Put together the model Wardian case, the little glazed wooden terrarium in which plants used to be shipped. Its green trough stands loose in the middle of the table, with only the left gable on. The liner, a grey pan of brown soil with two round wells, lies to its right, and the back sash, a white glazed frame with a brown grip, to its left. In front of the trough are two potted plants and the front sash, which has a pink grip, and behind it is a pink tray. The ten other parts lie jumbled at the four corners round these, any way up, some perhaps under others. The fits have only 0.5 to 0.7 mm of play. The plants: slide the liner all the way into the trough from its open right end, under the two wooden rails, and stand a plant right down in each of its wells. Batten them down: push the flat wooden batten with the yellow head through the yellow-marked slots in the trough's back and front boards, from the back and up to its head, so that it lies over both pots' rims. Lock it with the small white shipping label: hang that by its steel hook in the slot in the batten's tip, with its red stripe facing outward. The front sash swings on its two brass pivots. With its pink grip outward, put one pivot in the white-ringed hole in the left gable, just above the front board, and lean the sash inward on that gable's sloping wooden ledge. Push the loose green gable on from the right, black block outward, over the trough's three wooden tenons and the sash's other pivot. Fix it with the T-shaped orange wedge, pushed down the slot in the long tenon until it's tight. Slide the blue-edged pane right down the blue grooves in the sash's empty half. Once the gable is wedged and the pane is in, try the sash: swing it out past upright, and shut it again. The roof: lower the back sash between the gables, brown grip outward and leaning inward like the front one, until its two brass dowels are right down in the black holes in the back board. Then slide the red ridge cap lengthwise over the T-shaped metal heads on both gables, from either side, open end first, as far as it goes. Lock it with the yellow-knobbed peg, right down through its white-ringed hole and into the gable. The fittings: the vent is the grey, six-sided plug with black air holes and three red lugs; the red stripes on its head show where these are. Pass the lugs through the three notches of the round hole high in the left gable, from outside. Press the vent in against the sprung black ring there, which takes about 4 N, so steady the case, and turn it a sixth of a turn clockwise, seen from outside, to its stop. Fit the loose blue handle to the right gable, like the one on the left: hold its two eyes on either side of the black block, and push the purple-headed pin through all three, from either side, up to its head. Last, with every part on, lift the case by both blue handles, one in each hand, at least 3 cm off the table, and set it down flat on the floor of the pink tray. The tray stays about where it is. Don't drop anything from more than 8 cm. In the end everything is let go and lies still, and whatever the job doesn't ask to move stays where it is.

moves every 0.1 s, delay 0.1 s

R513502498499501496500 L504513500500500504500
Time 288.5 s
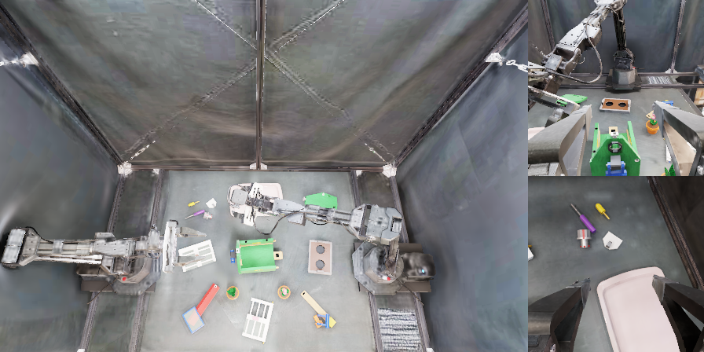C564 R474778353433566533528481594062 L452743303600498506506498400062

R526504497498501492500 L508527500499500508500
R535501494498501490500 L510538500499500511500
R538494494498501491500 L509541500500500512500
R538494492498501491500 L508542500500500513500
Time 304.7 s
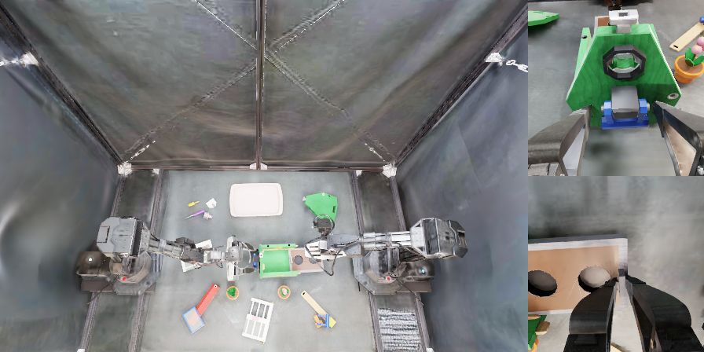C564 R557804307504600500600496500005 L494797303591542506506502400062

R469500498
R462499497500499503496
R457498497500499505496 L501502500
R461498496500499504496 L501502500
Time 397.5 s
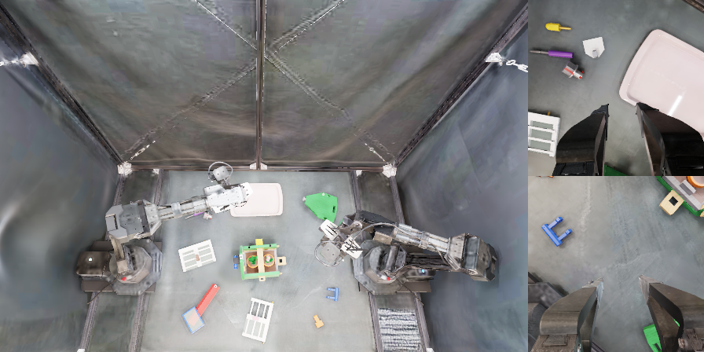C564 R557775305475594478430498571035 L468777353477593529584504554026

L476531510495494497500
L481525509496495498500
L483526506497496498500
L484528503497496497500
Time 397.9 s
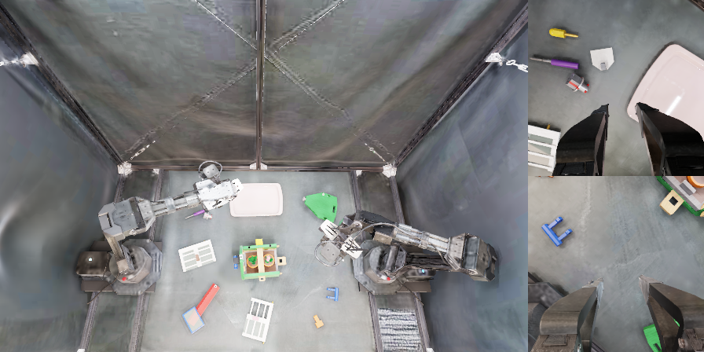C564 R557775305475594478430498571035 L460784357479595524581503559026

L484528502496495497500
L485525502497495498500
L489521501497496499500
L493520499497498499500
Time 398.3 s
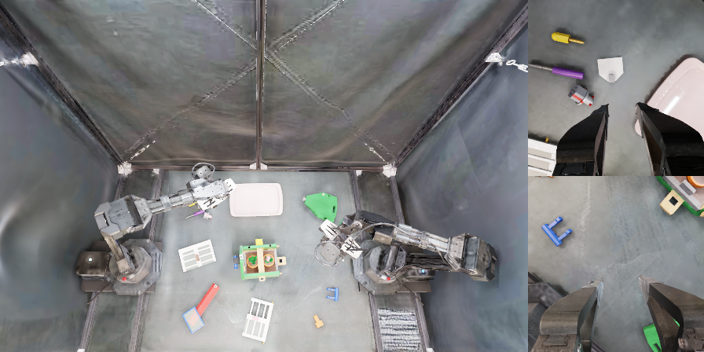C564 R557775305475594478430498571035 L455791359480596521578502563026

L494519498
L495517497
L496516497498499500500
L496515497
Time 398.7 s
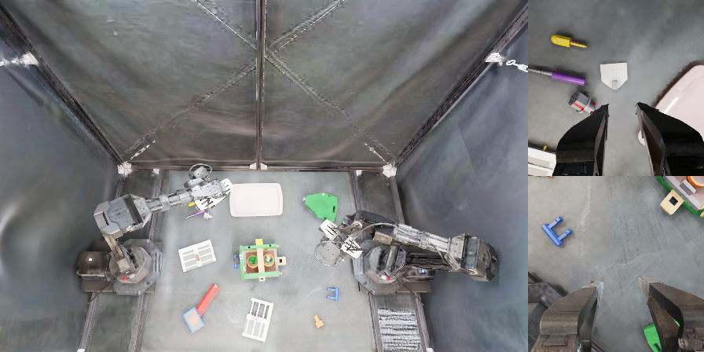C564 R557775305475594478430498571035 L453794360482596520577501564026

L496515497
L496516497
L497514496498499501500
L498512496
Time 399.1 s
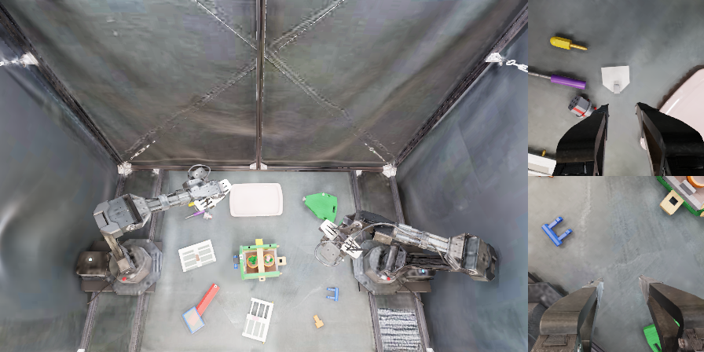C564 R557775305475594478430498571035 L452796360482596520576500565026

L499510496
L499510496
L499510496
L500510496
L499509496
L499506497
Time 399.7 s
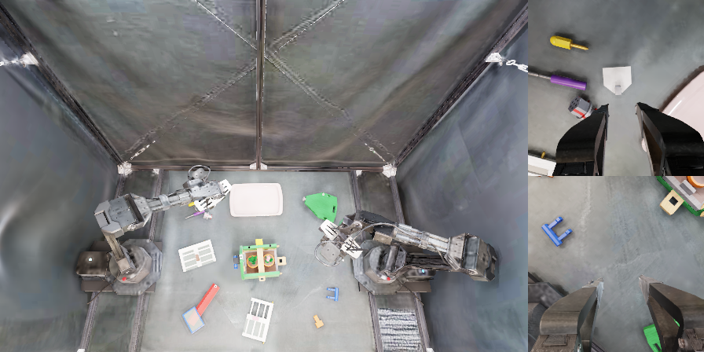C564 R557775305475594478430498571035 L451798360482596519576501565026

L500503497
hold
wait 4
L499506501
L498512502
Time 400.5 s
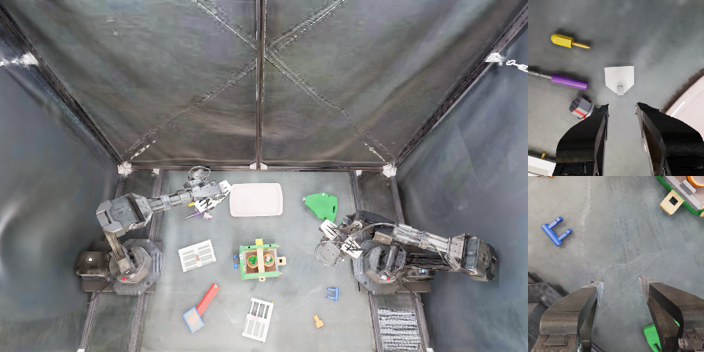C564 R557775305475594478430498571035 L451799360481597518576502565026

L497516503
L497515504
L496513504500499500500
L496510505
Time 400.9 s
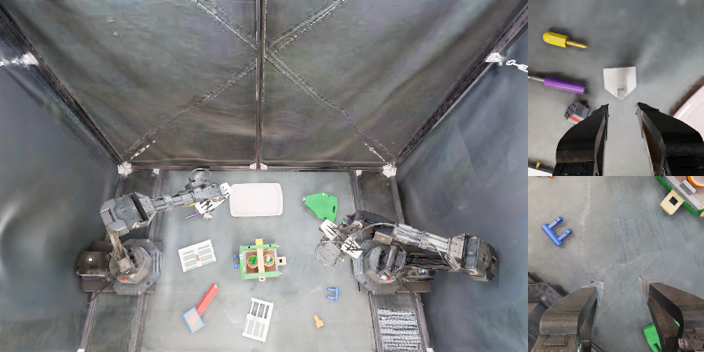C564 R557775305475594478430498571035 L451804360482597518576502565026

L497507504
L497507504
L496507504
L496508504
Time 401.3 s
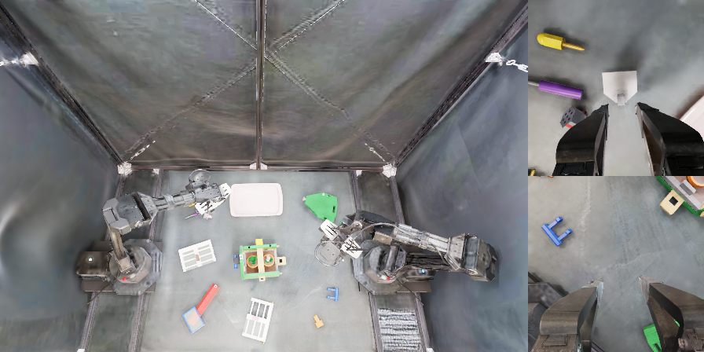C564 R557775305475594478430498571035 L451807360482597518576502565026

L496508504
L496505503
L497502503
L498500503
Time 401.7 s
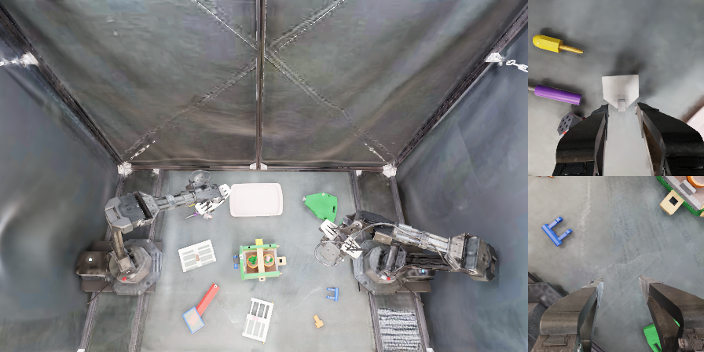C564 R557775305475594478430498571035 L450809361482597518576502565026

L497500503
L498500502
L498500502
L498500502
L498500502
hold
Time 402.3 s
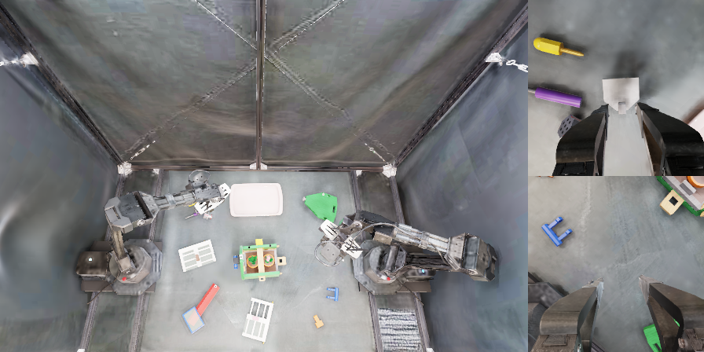C564 R557775305475594478430498571035 L450809361481597518575502566026

hold
hold
hold
L500500499500500500474
L500500499500500500474
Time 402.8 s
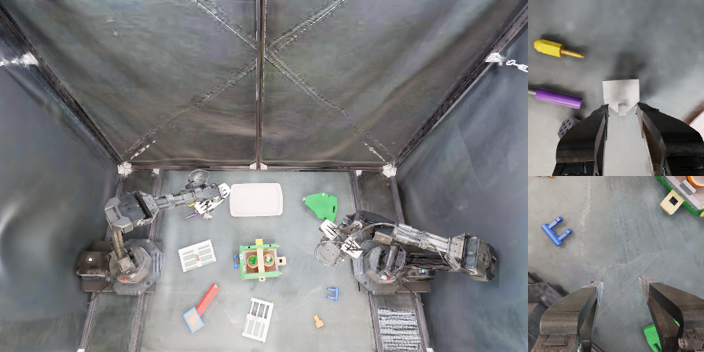C564 R557775305475594478430498571035 L449809361481597518575502566020

L501500500500500500487
L500500499500500500494
L500500499500500500494
L501500500500500500494
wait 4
R501505507504498497500 L500491500
R502510515508496495500 L501481500
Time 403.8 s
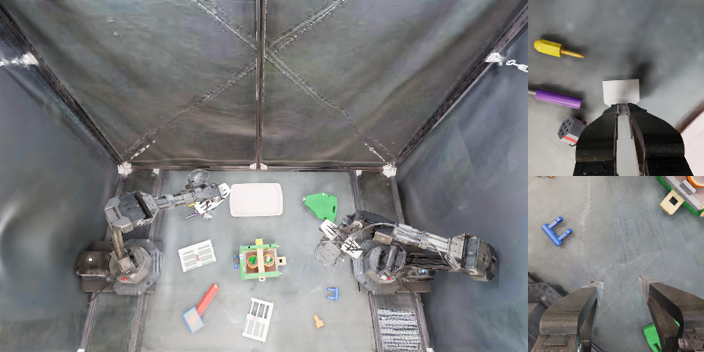C564 R558775306476595478430498571035 L449809361481596518575503566007

R501513525514493493500 L511471498497500497494
R499514530518491492500 L520464496494500493494
R496512531519489492500 L531468494490501489494
R495509531518489493500 L538473493487501486494
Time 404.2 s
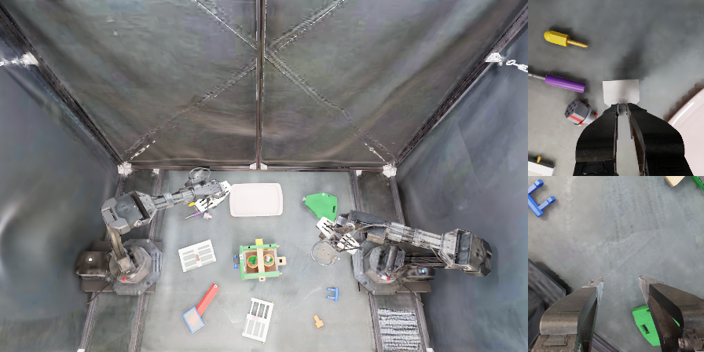C564 R559782315488599494424494565035 L454801359485598510575505566007

R495505523513492496500 L530480496490500488494
R494503522513492496500 L531485497490501488494
R492503525515490496500 L536487496489502487494
R492501521513491497500 L530489497491501489494
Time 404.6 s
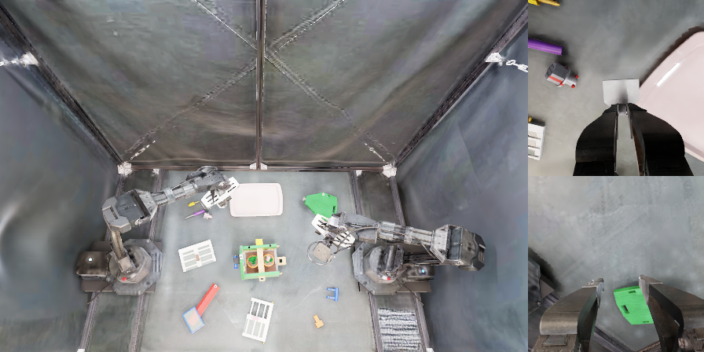C564 R558784322494600507419491558035 L463796358497600498577503564007

R490500522513490497500 L533488498491502487494
R488500524515489496500 L538487498490503484494
R489500520512491497500 L531489500492502487494
R487498520513490497500 L532488500492502486494
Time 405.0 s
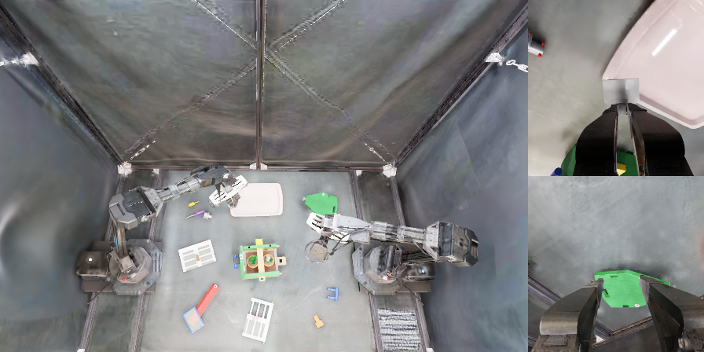C564 R556786331499597523412488546035 L475793356513598485579499561007

R485498523515488496500 L538486500491503483494
R486497518512490498500 L530488502493502486494
R483496518513488498500 L533489503493502485494
R480495522515486497505 L538489503492502482494
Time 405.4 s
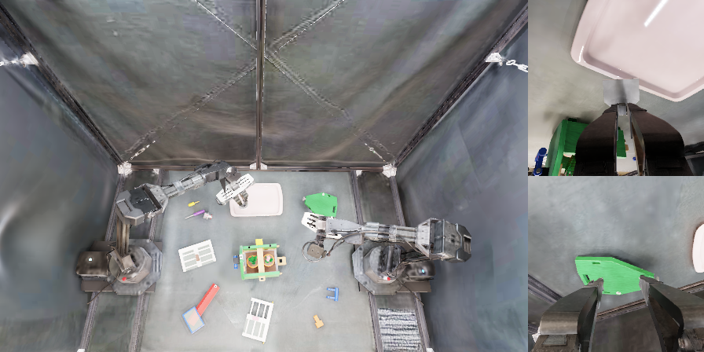C564 R553787336500594535408487536035 L483792356525594476580494559007

R475495524517484496506 L537491505493502482494
R472494523517483496500 L532492507495501483494
R469493521517482497500 L520492506498500489494
R468493519517481497500 L511492505500499493494
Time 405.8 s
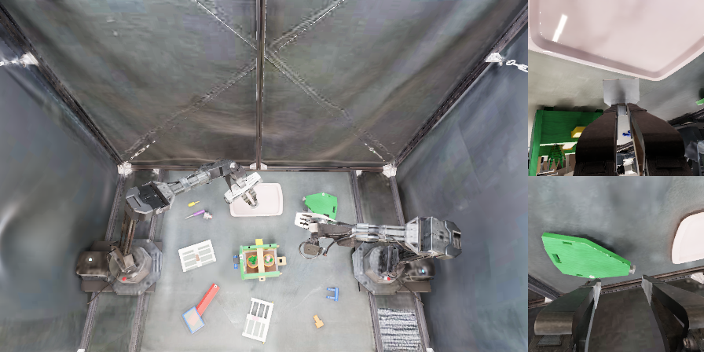C564 R546788345498585553402488515040 L493792357540585467580485558007

R465493516517481497500 L506491505501499496494
R463492514516481497500 L505491505501499497494
R462492511516480497506 L504492504501499497494
R461493509515480497506 L504492504
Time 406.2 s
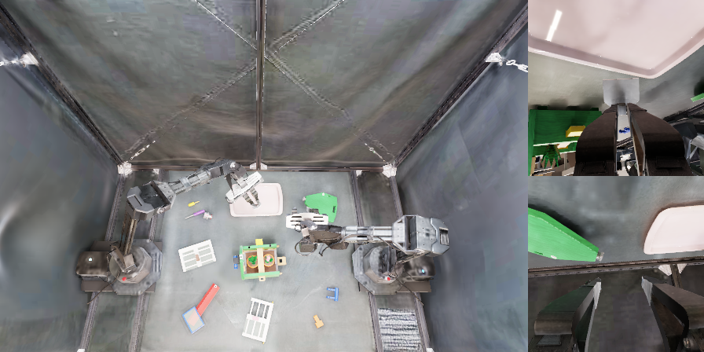C564 R536788350490574566401492493042 L494792357542585467579484559007

R459493506515479497506 L503493504
R458494504514479497500 L502493503
R456495501514479497500 L501495502
R456496499514479497500 L501496501
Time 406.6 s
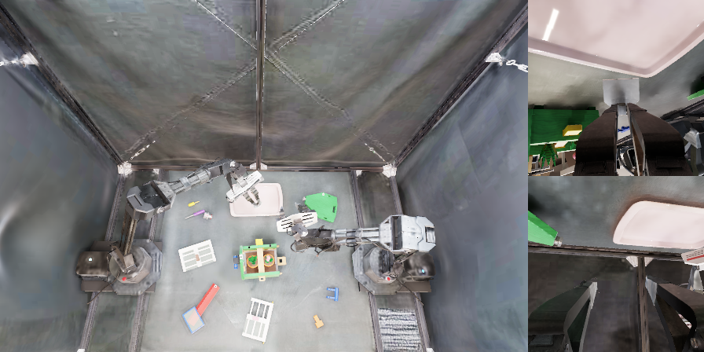C564 R525789352480566573404499473048 L494791358543584467579483559007

R456498496513478497505 L500497501
R458498494511479497505 L500497500
R468496494508485498500 L500497499
R472496495507487499500
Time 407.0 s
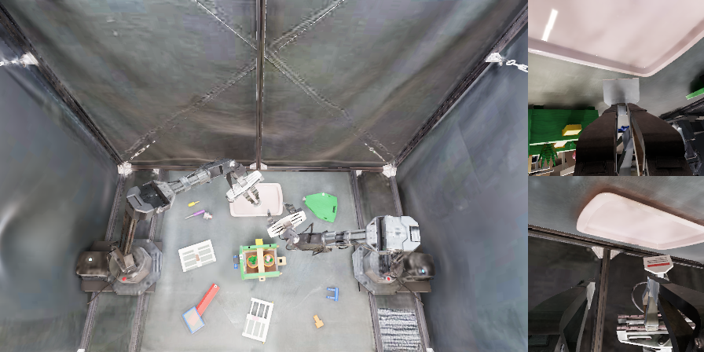C564 R512791352466557574413509452052 L495790358543584468579482559007

R474496495507488500500
R476497495506489500500
R479496495505491500500
R483495497504492500500
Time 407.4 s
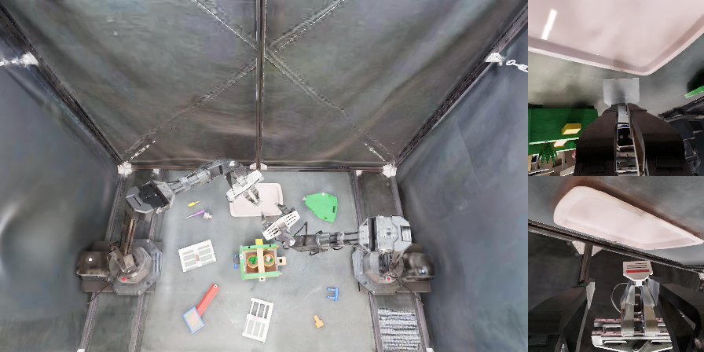C564 R507793352460555574417513445052 L495790358544584468579481559007

R485494499504494501500
R487495501503495501500
R488495502503496501500
R488494502503496501500
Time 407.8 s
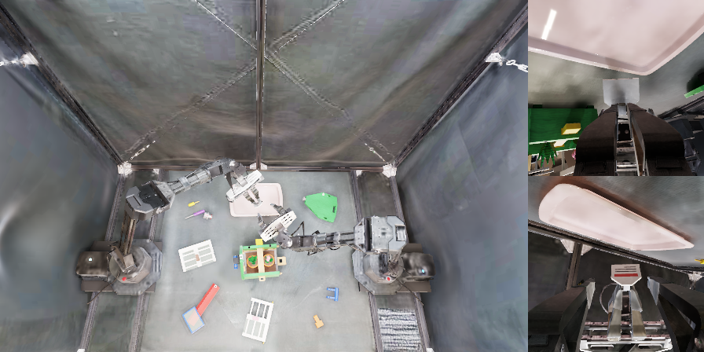C564 R503795351457554572421516441052 L495790358544584468579481559007

R490494503503496501500
R493492503502497501500
R494490503502498502500
R495489501502498502500
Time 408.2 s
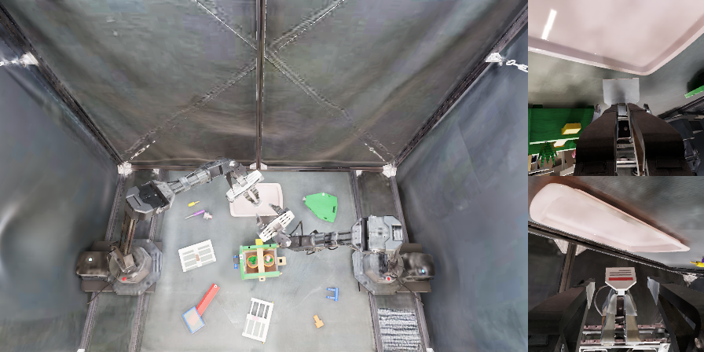C564 R502796351456554572422516439052 L495790358544584468579481559007

R495490501
R495489501
R496490501
R496491501
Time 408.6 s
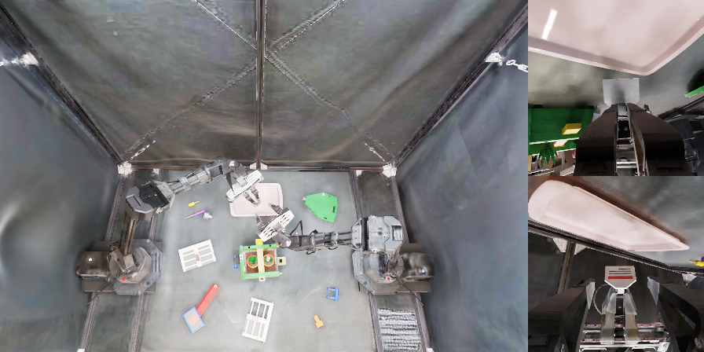C564 R501796352455553572423517439052 L494790358544584468579482559007

R497492501
R498492501
R499494501
R499496500
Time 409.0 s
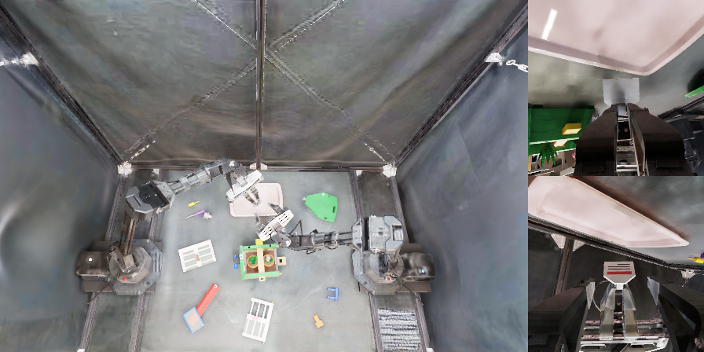C564 R501794352454552572423516439052 L494790358544584468579482559007

hold
hold
hold
hold
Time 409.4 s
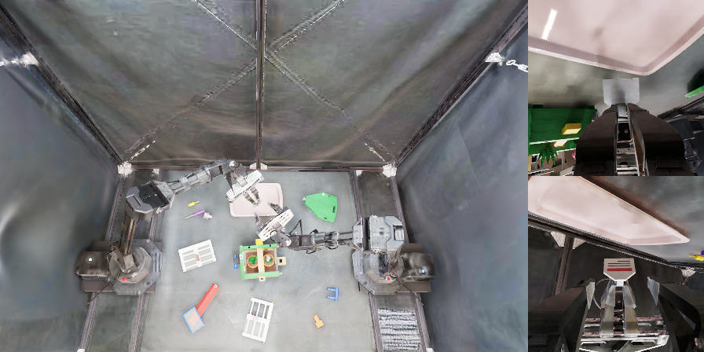C564 R500794352453552572423516439052 L494790358544584468579482559007

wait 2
R498503505
R495506509501500501500
R493510512
R495514512
R495514510
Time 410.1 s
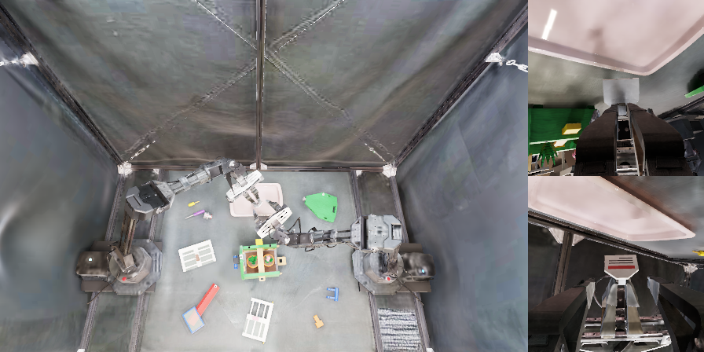C564 R498794355452549573422515439052 L494790358544584468579482559007

R496513507500499499500
R496512506
R498513506
R498512507
